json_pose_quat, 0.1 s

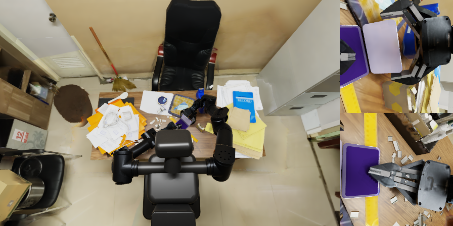R 396 -125 42, -40 41 -82, 72 70 0, 106. L 354 -77 25, 44 -78 -45, -87 -49 -1, 0. Camera -36 10 1388, 35 0 -94, -2 -100 0
{"right": {"position": [0.396, -0.125, 0.042], "rotation": [0.277, -0.373, -0.878, -0.116], "gripper": 0.106}, "left": {"position": [0.354, -0.077, 0.025], "rotation": [0.262, 0.734, -0.432, 0.453], "gripper": 0.000}}

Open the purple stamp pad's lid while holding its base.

{"right": {"position": [0.396, -0.126, 0.042], "rotation": [0.277, -0.372, -0.879, -0.113], "gripper": 0.107}, "left": {"position": [0.351, -0.076, 0.022], "rotation": [0.261, 0.738, -0.435, 0.446]}}
